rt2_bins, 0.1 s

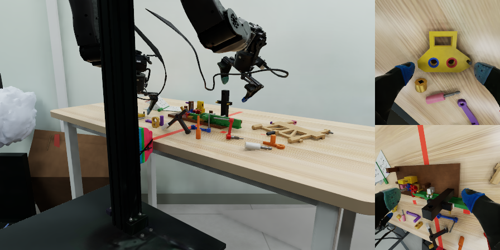R 399 -101 118, 33 44 -84, -15 -85 -51, 94. L 256 254 20, 5 24 -97, 81 -58 -10, 94. Camera -400 -547 230, 75 61 -25, 63 -77 0

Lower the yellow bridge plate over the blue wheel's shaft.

0 128 128 128 128 128 128 2 128 128 128 127 128 128 110
